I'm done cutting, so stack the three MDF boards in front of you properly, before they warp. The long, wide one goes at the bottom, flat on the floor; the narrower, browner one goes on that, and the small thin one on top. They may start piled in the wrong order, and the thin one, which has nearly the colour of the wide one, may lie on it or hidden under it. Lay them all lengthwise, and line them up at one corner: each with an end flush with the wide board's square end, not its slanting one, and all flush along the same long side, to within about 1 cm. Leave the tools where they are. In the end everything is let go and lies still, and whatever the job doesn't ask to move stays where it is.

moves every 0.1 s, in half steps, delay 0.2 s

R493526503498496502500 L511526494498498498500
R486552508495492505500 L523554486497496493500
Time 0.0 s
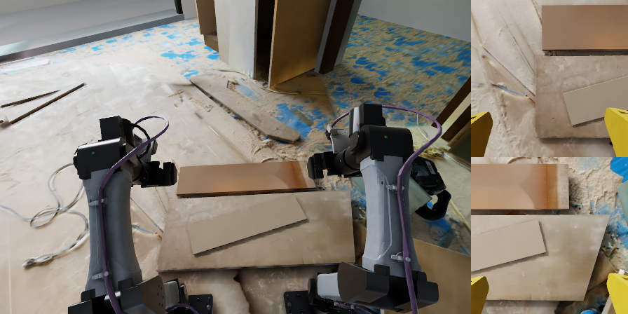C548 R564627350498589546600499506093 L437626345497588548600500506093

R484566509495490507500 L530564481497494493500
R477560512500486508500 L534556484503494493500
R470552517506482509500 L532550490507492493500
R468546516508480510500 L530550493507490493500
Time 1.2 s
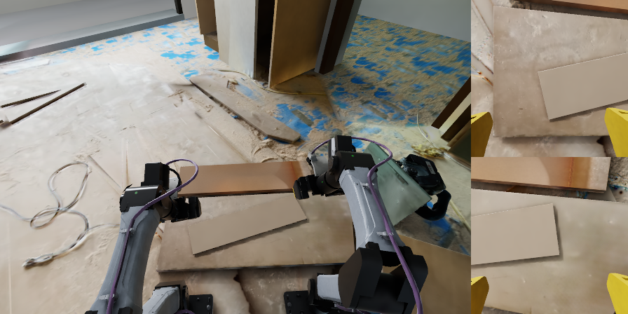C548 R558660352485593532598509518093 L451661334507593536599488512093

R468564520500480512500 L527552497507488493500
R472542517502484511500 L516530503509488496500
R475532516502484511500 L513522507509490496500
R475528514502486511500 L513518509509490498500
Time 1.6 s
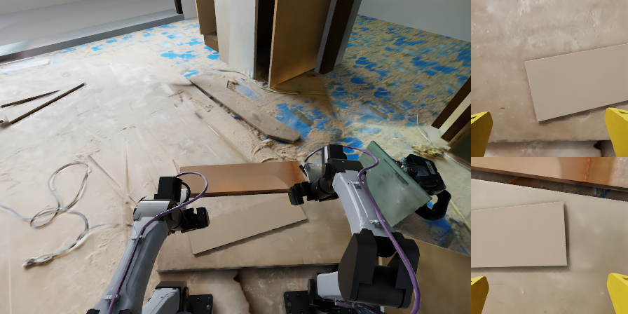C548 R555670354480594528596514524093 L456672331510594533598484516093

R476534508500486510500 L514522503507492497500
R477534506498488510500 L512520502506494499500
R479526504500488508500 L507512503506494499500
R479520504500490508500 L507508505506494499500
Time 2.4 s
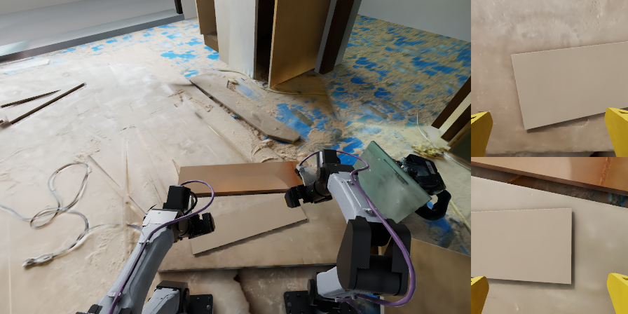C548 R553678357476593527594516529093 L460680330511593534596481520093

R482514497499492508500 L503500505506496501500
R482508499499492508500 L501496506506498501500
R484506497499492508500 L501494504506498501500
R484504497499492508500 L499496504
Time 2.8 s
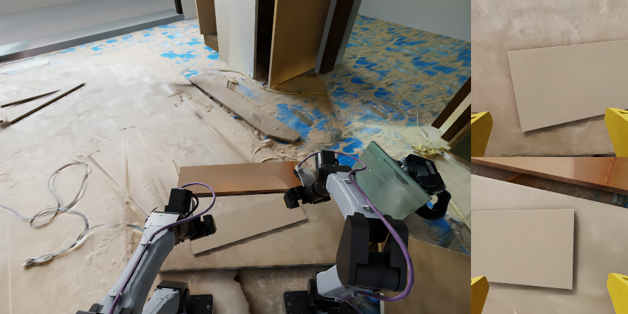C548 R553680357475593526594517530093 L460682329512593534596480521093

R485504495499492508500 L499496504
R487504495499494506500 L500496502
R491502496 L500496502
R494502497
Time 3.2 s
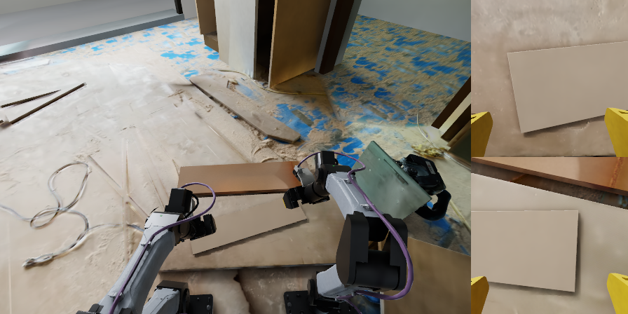C548 R552680357473593526593518532093 L461682330512593535596480521093

hold
hold
hold
hold
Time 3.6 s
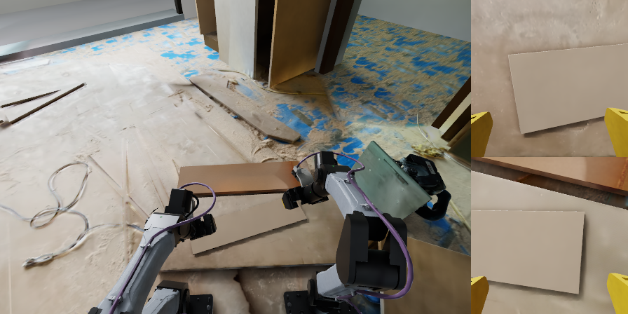C548 R551680357471592525592520534093 L460681330511592536596480521093

R500524498 L500524500
R500544498 L500544498
R500554500 L502554498
R500544508 L503546505
R501530516506500499500 L504534513
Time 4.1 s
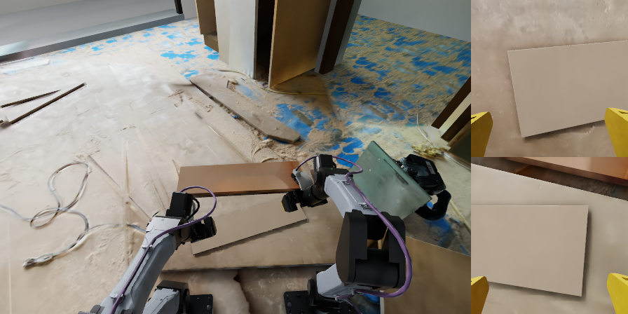C548 R550685355470593523592521533093 L460686329511593535596481521093

R501522518508500500500 L502528513
R501520515506500499500 L502524511
R500514512 L502518509
R500512510 L502518509
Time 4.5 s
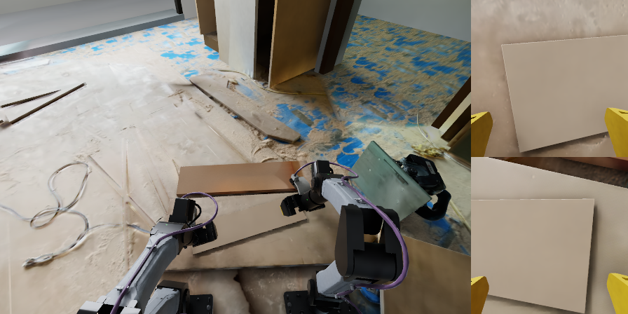C548 R550691355470593522592521533093 L461692328511593536596481521093

R500514510 L503518507
R499516506 L501522504
R499516506 L502520502
R500508508 L501512504
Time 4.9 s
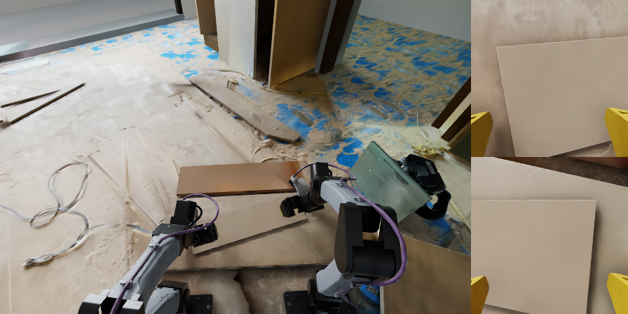C548 R550694356470593523592521534093 L461695329511592537596480521093

R500502508 L502508502
R500502508 L502508502
R500502508 L502508502
R502502509 L502508502
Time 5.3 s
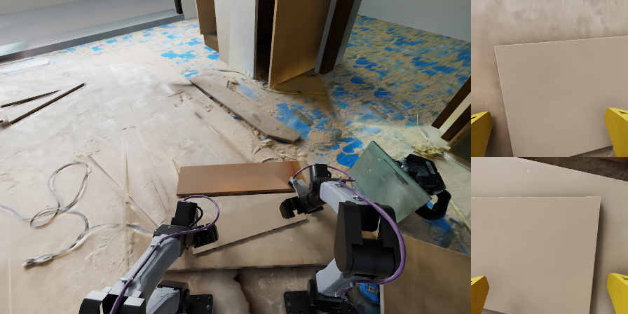C548 R550695355470593523592521534093 L461696329511592537596480521093

R500502508 L502508502
R502502509 L502508502
R500502508 L502506502
R502502509 L502506502
R502502509 L502506502
R500502508 L502508502
R500502508 L502508502
R500502508 L502506502
R497500507 L507504503
R491500506 L513502505
R485500505 L519500506
R479498504 L523496506
R476498497501502504500 L529492510500500490500
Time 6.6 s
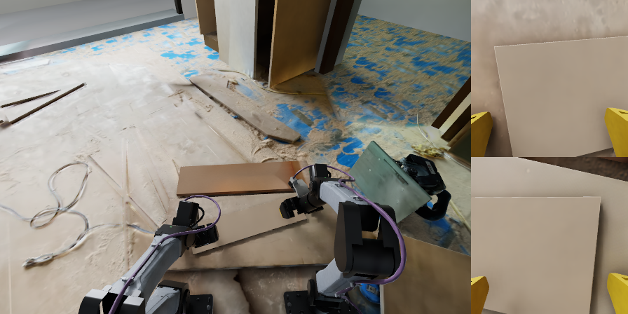C548 R550695356470593523592521535093 L461696329508592537596483521093

R477496494499502508500 L536486515503502484500
R474496487498500512500 L541482518504506480500
R468496484495498515500 L545478523506508477500
R467496480495498517500 L544476525508510477500
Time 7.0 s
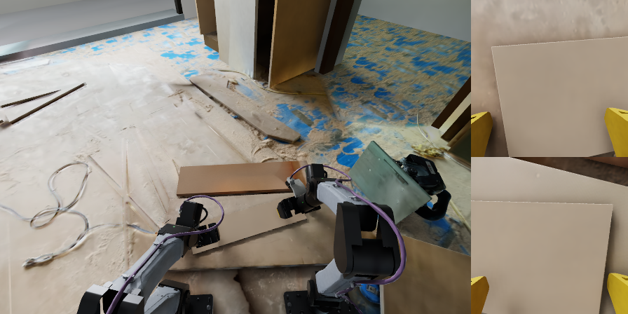C548 R547695356471593523591520536093 L462696330506592538596484522093

R462496476492496519500 L548472527509510475500
R461480478494496519500 L542458526510510478500
R463464483494496519500 L543444529510510478500
R458456496496498520500 L538436544510512478500
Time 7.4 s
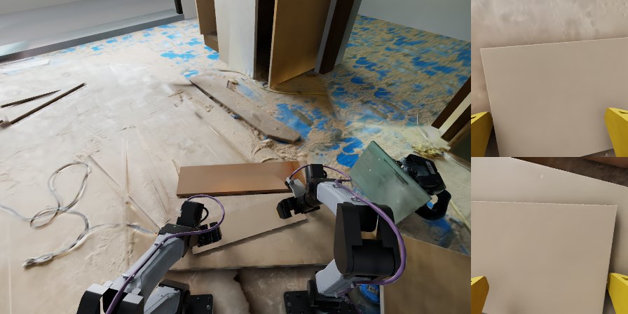C548 R547695356470592524591520536093 L463696330509592539596482521093

R454448507498500520500 L533430559512514478500
R443450532501502518500 L526438588512516478500
R438458547499504518500 L523450604512522478500
R445470534497502518500 L530458589512526478500
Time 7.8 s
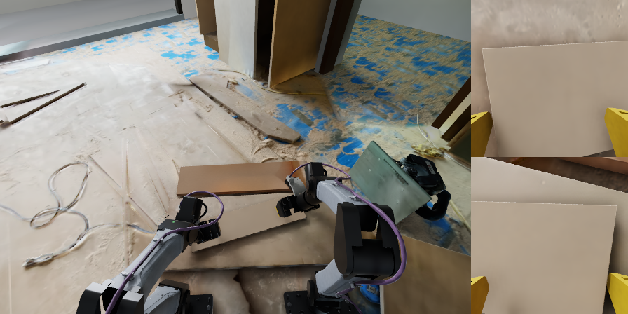C548 R546693357470592524591520536093 L462693333508592538596482523093

R448480537495504517500 L534456598519530477500
R447478543497506516500 L534452612521532475500
R447476543497504514500 L537452607523528474500
R444472548499504514500 L535452615523530474500
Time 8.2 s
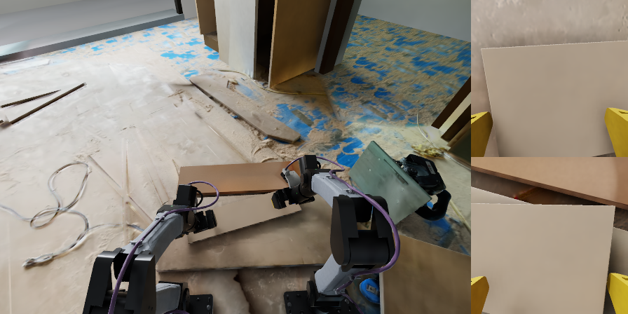C548 R543692364469592525592522534093 L458693341507594532596485523093

R443474554501506515500 L535452615523530474500
R445476542501504516500 L539454603521530474500
R440476546501504516500 L537456607521530474500
R437474553501504516500 L536458609519532473500
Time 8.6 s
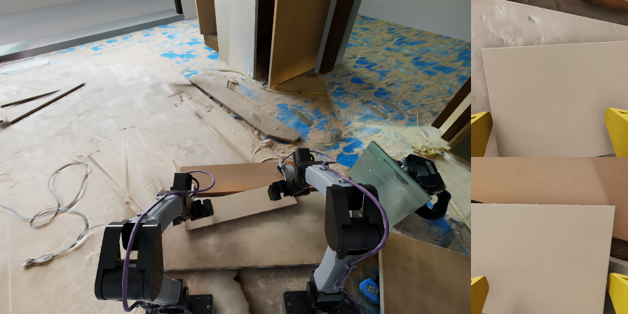C548 R540691371471592526593521530093 L456693351508594532597485520093

R438472547501502516500 L540460597517530473500
R435472551503502517500 L539462597517530473500
R433472550501502516500 L539464597515532472500
R435472545501500516500 L543468586513530472500
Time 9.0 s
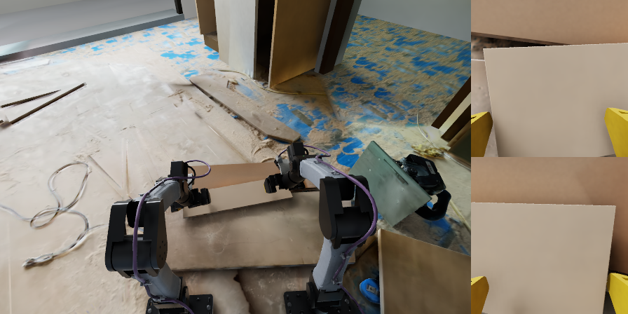C548 R538692380472592527594521526093 L452693364509594534598485516093

R432472548501500516500 L541470585510530471500
R430472548501502515500 L541472583507532473500
R433472542501500515500 L545472572508530471500
R428472545503500515500 L543476571505530472500
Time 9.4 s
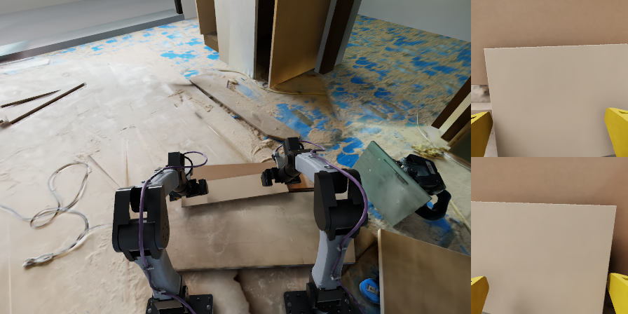C548 R535692386472592529595521523093 L449692374510593536598485512093

R427472549501500516500 L543478571503532472500
R433472544503500515500 L549480562501530472500
R427470549503500515500 L547482564501530472500
R425470551503500515500 L545484562499532471500
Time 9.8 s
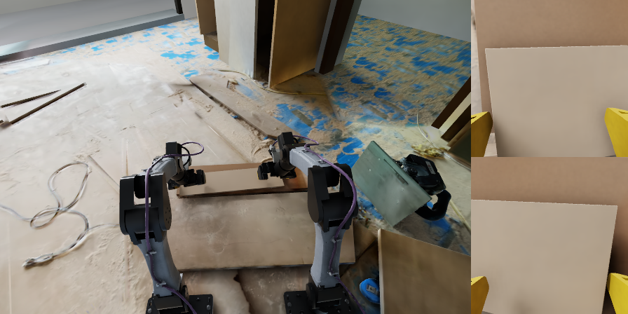C548 R532692395474592530596521519093 L445691388511592537599485507093

R430468546505498515500 L549484550499530471500
R432472538505498515500 L554490539499528471500
R436476528503498515500 L558494525495528471500
R434478534504498513500 L557498533495528471500
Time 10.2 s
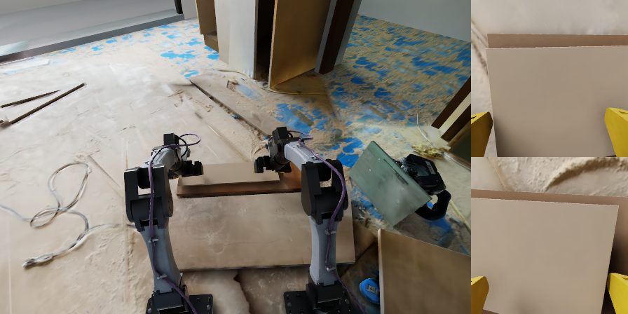C548 R529692402474592531596522516093 L442691399512592537599485503093

R432480536506498513500 L555500533497528471500
R436484525506496513500 L558504515495526471500
R440486515506494513500 L563506500495524471500
R443488510506494513500 L567508492495522471500
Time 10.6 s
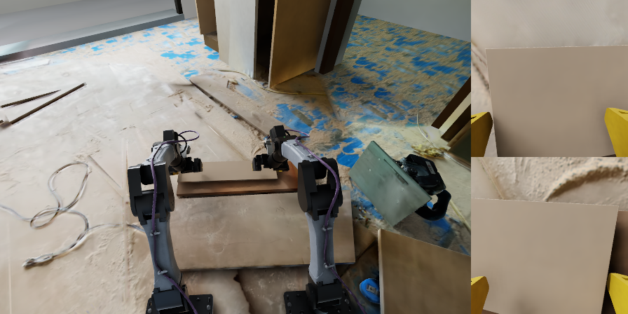C548 R528694406475592530597522513093 L440693405514592536599485500093

R445492510506494513500 L569510493495520471500
R468492510504498509500 L544510492495518475500
R493492513506500503500 L520510492496514481500
R514494513504504499500 L497504493497510485500
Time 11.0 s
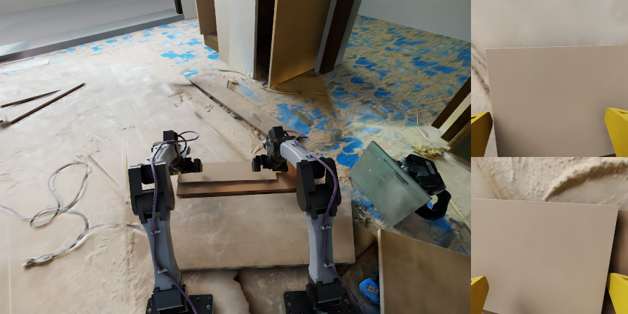C548 R527695406475592529597522512093 L440695405514593534599485500093

R536494515503508494500 L476498496498506491500
R540462514503508494500 L474466495498506491500
R541432512503506494500 L477436494497506493500
R562426504504504499500 L485438483498506489500
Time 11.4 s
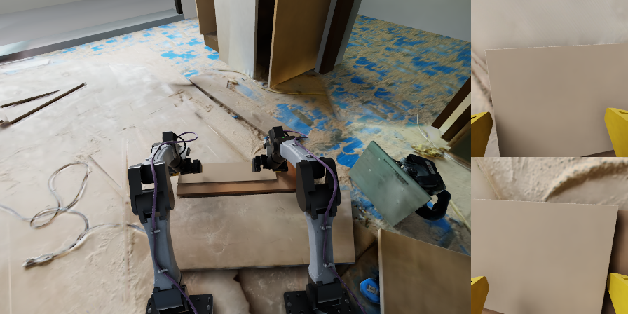C548 R528695406475593529597522512093 L439695405516593534599483498093

R583434491508502501500 L496454467497508485500
R592448479507500503500 L502466456497510483500
R595448471509498506500 L503464452501510482500
R586444474513496509500 L503460454505512483500
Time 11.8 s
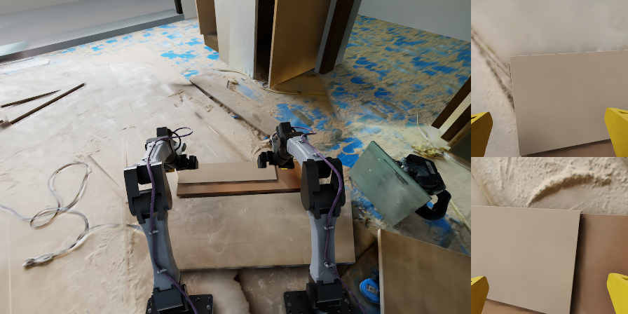C548 R536691406475592529597522511093 L437690405517592534598482498093

R583446473512494510500 L502458458508512481500
R558452485513494507500 L503462474509510485500
R558454485513494507500 L502462478511510484500
R563456479513492507500 L504462478513510484500
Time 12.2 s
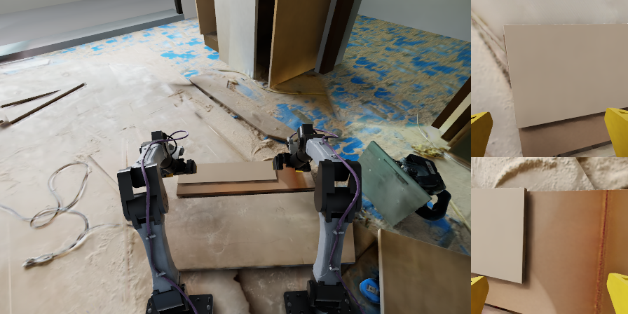C548 R550689402471591530596527510093 L436689398523592532597477497093

R570454475513492509500 L503462474514512482500
R563454479513496507500 L501460482513510486500
R555454480511496506500 L503460486515510487500
R539456479509494506500 L505464487513510486500
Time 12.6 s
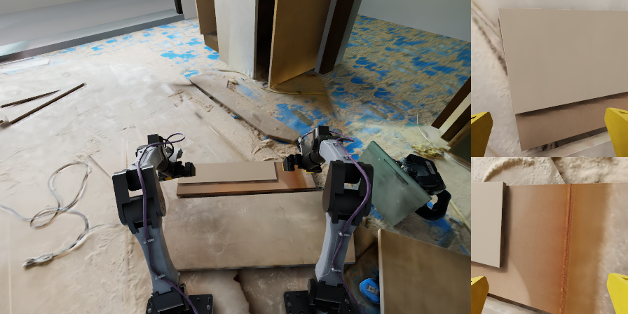C548 R560688399467589532594530513093 L436688393527590533596473496093

R534458480509494506500 L505466485512510488500
R532458482507494503500 L500466488512508488500
R534458484508498501500 L502466490512508488500
R527458487508498501500 L501466492512508490500
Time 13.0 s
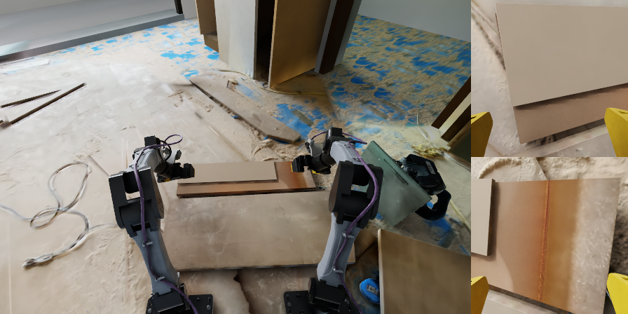C548 R567687397463587534593533516093 L437687391530589535595470494093

R522458490508498501500 L501466492510508490500
R522458490508498501500 L501468492510508490500
R524458490508500501500 L501468492510506490500
R524458492508500501500 L502468490510506490500
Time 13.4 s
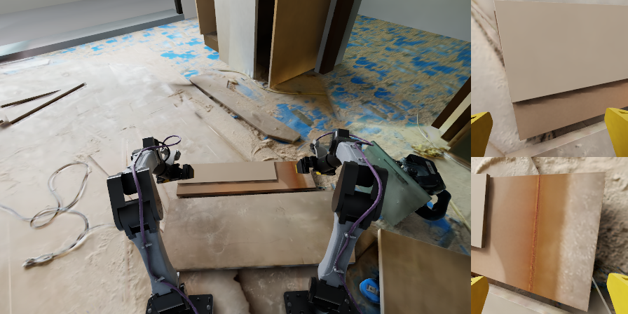C548 R570687396462586534592534517093 L436686390531588536595469493093

R519458496508500501500 L503468493510506492500
R513458496508500500500 L503468496510506492500
R508458500508500500500 L502470498510506492500
R508460500506502499500 L502470498508506491500
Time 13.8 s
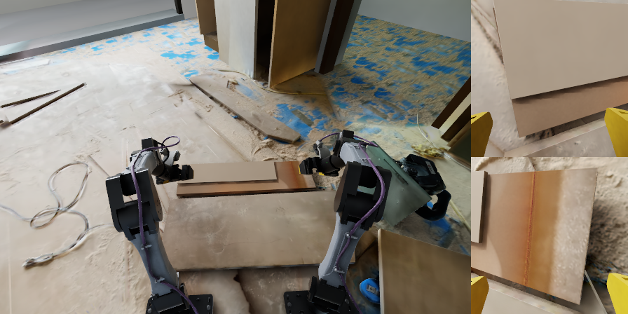C548 R573686395461585534592535518093 L436686389532587536594468492093

R508460500506502499500 L502470498508506491500
R508460500506502499500 L501474496507506493500
R508460501506502499500 L503480496505504495500
R507466503506502499500 L505490497
